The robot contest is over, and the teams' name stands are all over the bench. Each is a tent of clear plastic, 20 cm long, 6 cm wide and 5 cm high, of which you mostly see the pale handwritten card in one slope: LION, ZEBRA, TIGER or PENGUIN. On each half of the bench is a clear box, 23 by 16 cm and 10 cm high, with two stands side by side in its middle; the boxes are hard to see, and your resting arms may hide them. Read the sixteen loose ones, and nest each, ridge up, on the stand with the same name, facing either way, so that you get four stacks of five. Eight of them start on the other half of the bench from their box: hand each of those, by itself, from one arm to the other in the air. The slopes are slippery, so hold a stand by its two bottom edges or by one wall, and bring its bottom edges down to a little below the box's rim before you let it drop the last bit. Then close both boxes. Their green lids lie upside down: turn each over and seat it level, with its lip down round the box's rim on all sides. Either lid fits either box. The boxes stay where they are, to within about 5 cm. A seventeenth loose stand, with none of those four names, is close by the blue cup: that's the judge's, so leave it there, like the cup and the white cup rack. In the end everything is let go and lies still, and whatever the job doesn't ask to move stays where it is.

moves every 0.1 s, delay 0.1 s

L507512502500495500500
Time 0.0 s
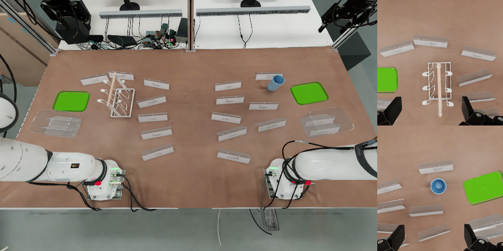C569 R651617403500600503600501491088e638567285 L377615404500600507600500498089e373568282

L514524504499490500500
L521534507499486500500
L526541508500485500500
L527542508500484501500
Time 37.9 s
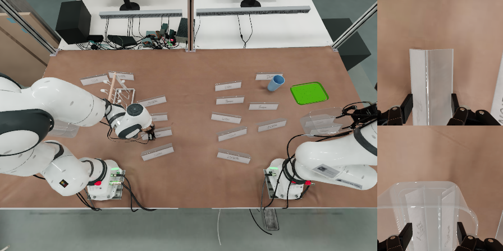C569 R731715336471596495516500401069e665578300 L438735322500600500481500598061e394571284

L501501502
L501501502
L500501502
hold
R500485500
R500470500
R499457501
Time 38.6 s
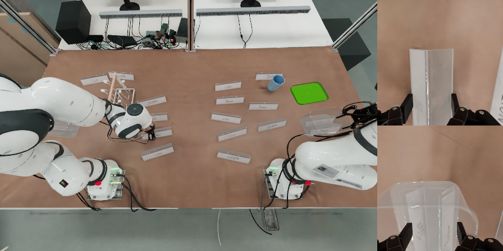C569 R731714336471596496516500401069e664577299 L438734322500600500481500598061e394571284

R490445506 L500489501
R481439512498502499500 L500476501
R470451518498503498500 L500463500
R463466520498503498500 L499452499
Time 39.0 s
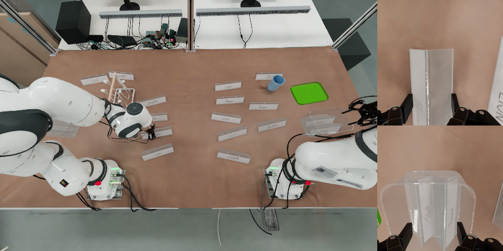C569 R728700339470595498516502401069e660573292 L439733323500600500481500598061e392570282

R459481518497502498500 L498447498
R457490516496502499500 L498445498500501500490
R458494517496502499500 L498447497500502500490
R461494518497502498500 L499450497500503500490
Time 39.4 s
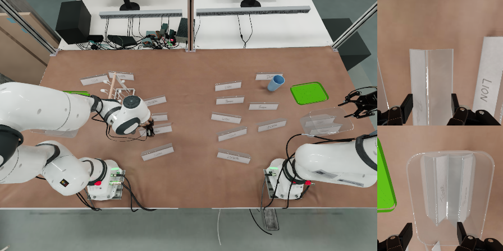C569 R716693346469595498515503401069e654569285 L439720324500600500482500598061e384567271

R462493518497502497500 L504453501500504500490
R462492519498502497500 L509455506500504500490
R463492519498502497500 L513458509500504500490
R462492519499502497500 L517464515499505500490
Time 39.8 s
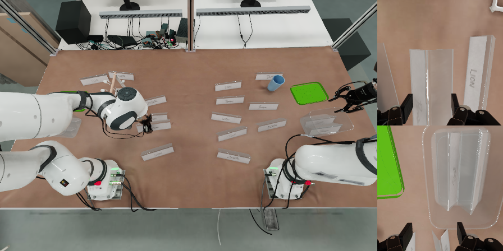C569 R702691353468595497514502401069e651568282 L440706326500600501486499599061e376565261

R462493519499503496500 L520470520499505500490
R462493519499503496500 L522475524499505500490
R461493519499503497500 L524481529498504501490
R461493519499503497500 L525488532498504501490
